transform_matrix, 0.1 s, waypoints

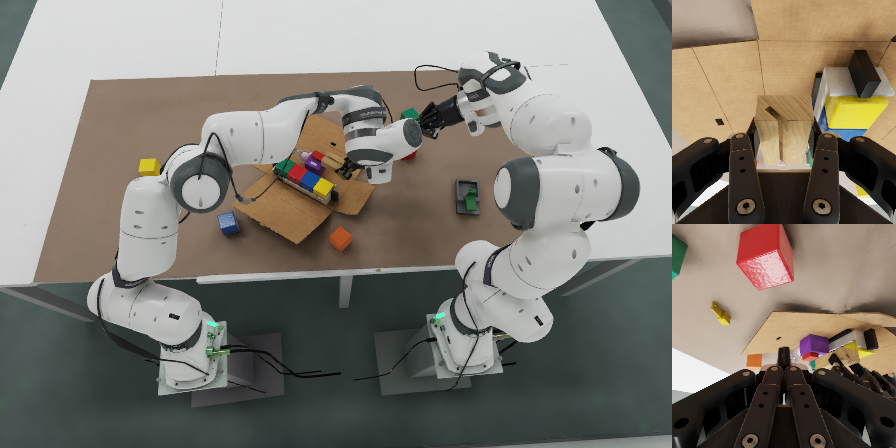R 533 -286 149, 12 70 -70, -98 17 0, 0. L 447 -68 91, 31 45 -84, -82 57 -1, 45. Camera -234 -6 1111, 43 -3 -90, -5 -100 1
right matrix: -0.124 -0.985 0.120 0.533 -0.694 0.173 0.699 -0.286 -0.709 0.004 -0.705 0.149; gripper: 0.000
left matrix: -0.471 -0.825 0.314 0.447 -0.693 0.566 0.446 -0.068 -0.546 -0.008 -0.838 0.091; gripper: 0.045

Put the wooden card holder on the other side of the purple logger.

right matrix: -0.121 -0.985 0.123 0.533 -0.701 0.172 0.692 -0.286 -0.703 -0.003 -0.711 0.149
left matrix: -0.488 -0.820 0.300 0.447 -0.696 0.573 0.432 -0.073 -0.526 0.002 -0.850 0.087; gripper: 0.004
